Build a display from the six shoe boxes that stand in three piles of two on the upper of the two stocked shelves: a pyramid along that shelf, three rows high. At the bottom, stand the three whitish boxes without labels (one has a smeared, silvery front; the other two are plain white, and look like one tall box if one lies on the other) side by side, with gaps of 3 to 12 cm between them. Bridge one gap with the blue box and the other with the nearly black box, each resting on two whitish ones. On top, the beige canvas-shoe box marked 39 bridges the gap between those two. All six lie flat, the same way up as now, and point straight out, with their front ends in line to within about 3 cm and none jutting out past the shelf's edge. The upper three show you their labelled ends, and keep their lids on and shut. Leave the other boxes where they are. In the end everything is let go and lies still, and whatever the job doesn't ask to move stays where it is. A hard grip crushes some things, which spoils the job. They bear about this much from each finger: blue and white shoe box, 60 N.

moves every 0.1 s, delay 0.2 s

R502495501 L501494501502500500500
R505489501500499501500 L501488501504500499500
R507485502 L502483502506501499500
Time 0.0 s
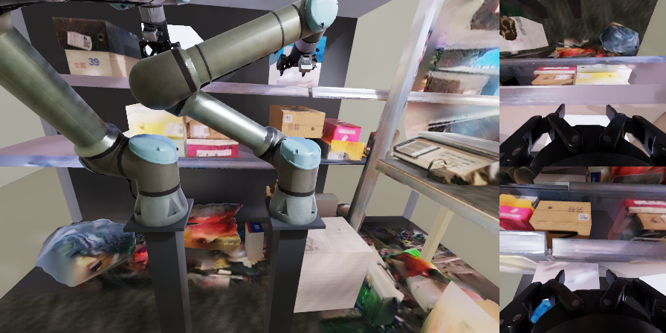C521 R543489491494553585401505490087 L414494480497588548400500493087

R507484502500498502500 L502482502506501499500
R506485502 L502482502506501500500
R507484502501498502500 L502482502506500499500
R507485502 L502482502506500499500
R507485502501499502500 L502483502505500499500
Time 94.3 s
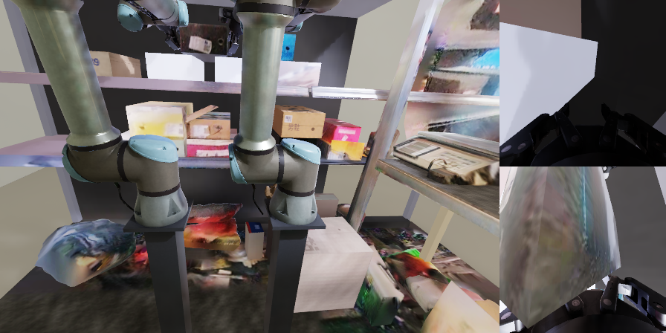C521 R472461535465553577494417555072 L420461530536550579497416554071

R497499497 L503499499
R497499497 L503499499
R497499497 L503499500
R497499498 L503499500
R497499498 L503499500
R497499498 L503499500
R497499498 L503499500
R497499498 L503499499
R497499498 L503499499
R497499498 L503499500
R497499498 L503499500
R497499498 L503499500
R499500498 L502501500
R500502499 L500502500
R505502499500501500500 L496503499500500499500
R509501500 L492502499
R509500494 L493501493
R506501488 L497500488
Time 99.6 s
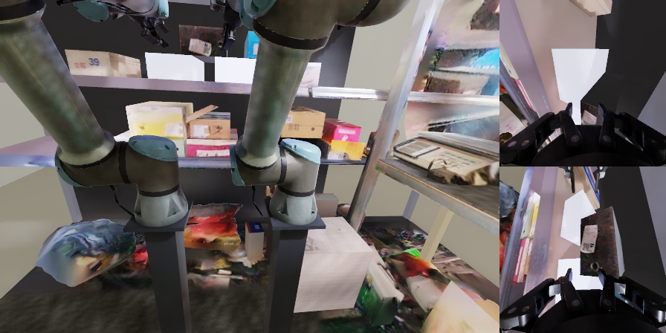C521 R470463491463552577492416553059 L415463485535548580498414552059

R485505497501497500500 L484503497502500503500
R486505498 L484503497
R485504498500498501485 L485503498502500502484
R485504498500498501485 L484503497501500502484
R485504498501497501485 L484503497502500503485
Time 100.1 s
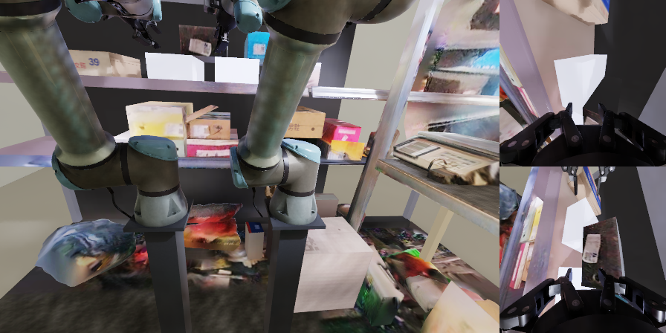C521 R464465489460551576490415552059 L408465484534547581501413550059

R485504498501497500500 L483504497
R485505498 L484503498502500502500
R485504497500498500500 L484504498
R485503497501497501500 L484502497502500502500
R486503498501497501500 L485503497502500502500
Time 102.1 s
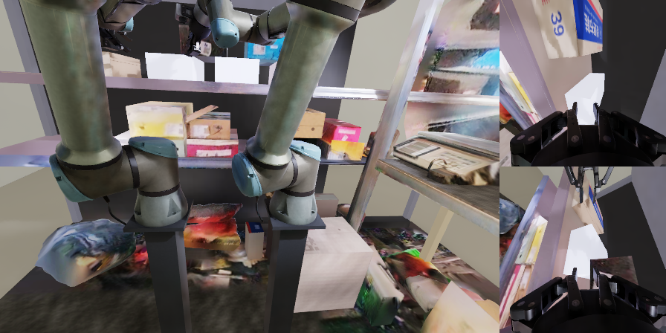C521 R436472486449547572489413548038 L379471480529543585510410542037

R485503499500499502500 L484503499
R484503498 L484503498
R485503499 L484503499501500501500
R484504498500499501500 L484503499
R485504498 L484503499
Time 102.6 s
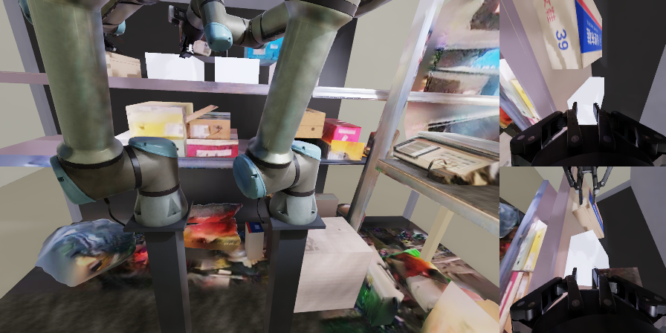C521 R429473486447546571490413548038 L372473479529542586511409540037

R485504498 L483503499501500500500
R484504498500499501500 L483503499
R484503498 L483503499502500500500
R485503498 L485503499
R486503498500499501500 L485503499
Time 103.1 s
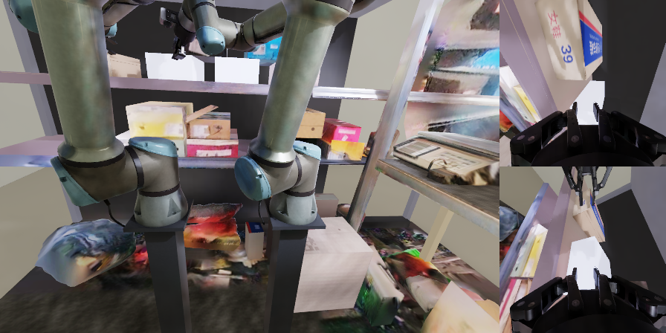C521 R422475485445545570490413548038 L365474479529540587511409539037

R486503498 L485503499
R485503498 L484503499501500500500
R484503498500499501500 L484503499
R484504498 L483503499
R484504498 L483503499501499500500
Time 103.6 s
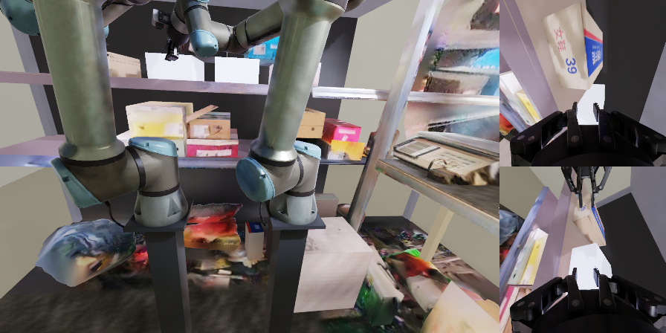C521 R415476484444544570491413548038 L358476478529539587511408538037

R484504498500499501500 L483504499
R485503499 L484503499
R485503498 L484503499501500500500
R485503498501500501500 L484503499
R485504498 L484503499501500499500
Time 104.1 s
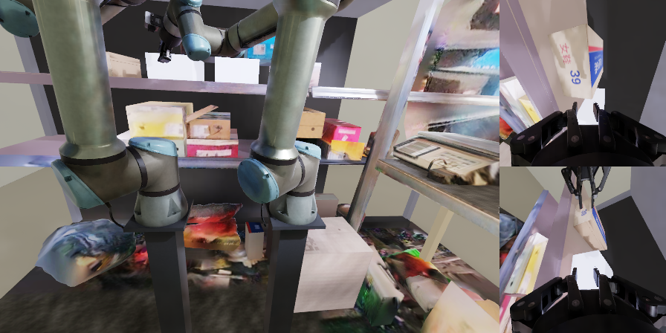C521 R408478483442543569491413548038 L351478478528538588511407536037

R484504498 L484503499
R484504498500499501500 L484504499501500499500
R484504498 L484504499
R485504498 L483504499
R485503498 L484503499501500499500
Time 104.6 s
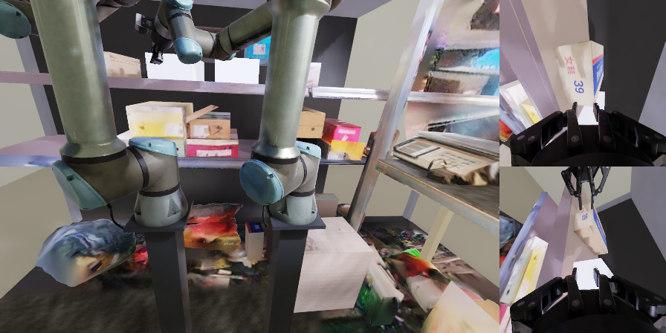C521 R401480482441542569492412547038 L343479477528536589510407535037

R486503498 L484503499
R485503498501499501500 L484503499
R484504498 L484503499501500500500
R484504499 L484504499
R485504498 L484504499501499499500
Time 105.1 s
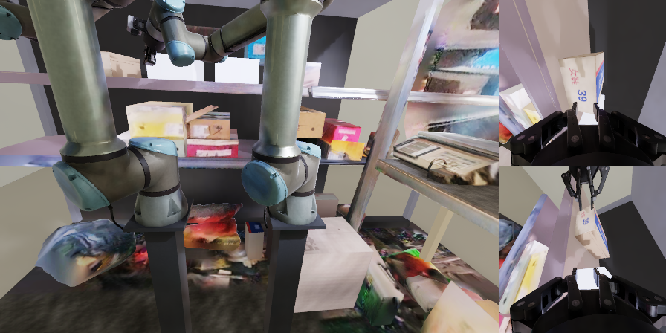C521 R394481481440541569493412546038 L336481477529535589509406534037

R485504498 L483503499
R485504498501499501500 L483503499501500499500
R486503499 L485503499
R486503499 L485504499501500499500
R485503498 L485504499
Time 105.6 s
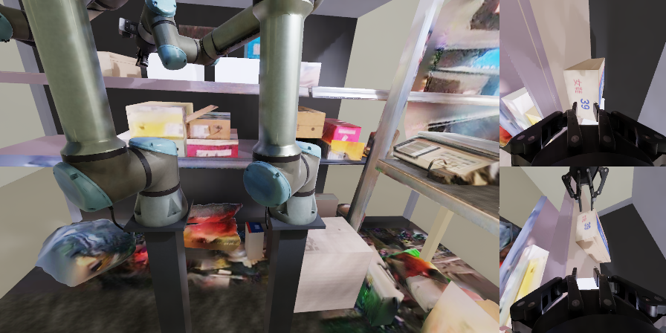C521 R387483481439540568493411546038 L329482476529533590508406533037

R484504499 L483504499501499498500
R484504499 L484503499
R484504499500500501500 L484503499
R484504498 L484503499501500499500
R484504499 L483504499
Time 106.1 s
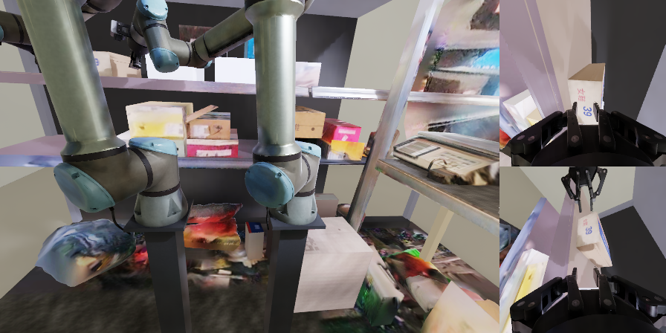C521 R380485480439540568493411545038 L322484476529532590506405531037

R485504499501500501500 L484504499
R485504499 L485503500500500499500
R486504499500500501500 L487503500501500498500
R486503500 L488503500
R488503500499499501500 L489503500500499498500
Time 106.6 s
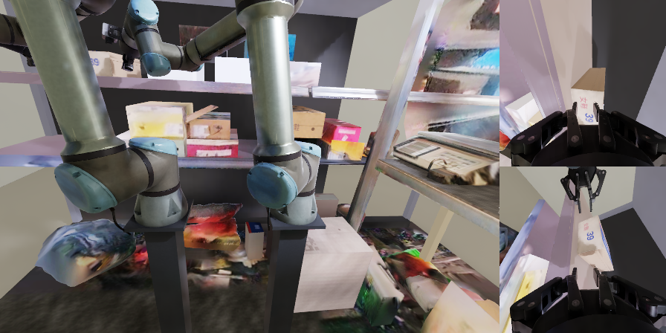C521 R373486479438538569495411545038 L315486475529530591504405531037

R489503500 L490502500
R490502500 L490502500
R491502500499500501500 L491502500
R492502500 L492502500501500499500
R493503500 L494502500
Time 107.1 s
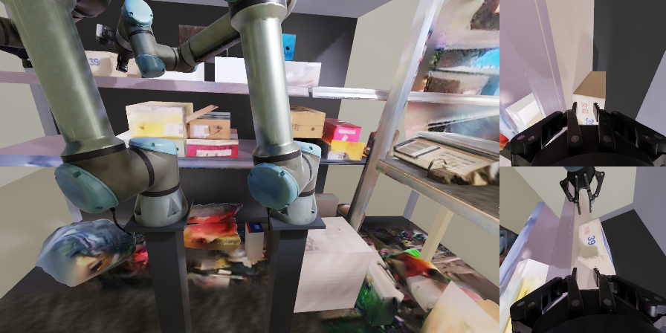C521 R368488479437538568495411545038 L311487475529530591502405530037

R493502500 L494502500
R494502500 L494501501
R495501500 L495501501500500499500
R496502500 L495501500
R496501500 L496501500
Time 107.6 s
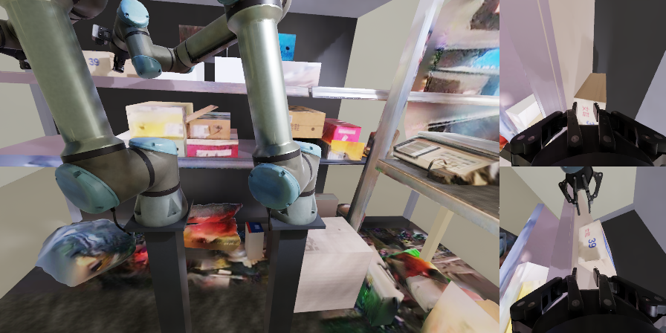C521 R365488479436538567496411546038 L308488475529529591501404530037

R496502500500500501500 L496500500
R497501500 L497500500
R497501500 L497501500
R498502499 L497501500
R497501499 L498501500
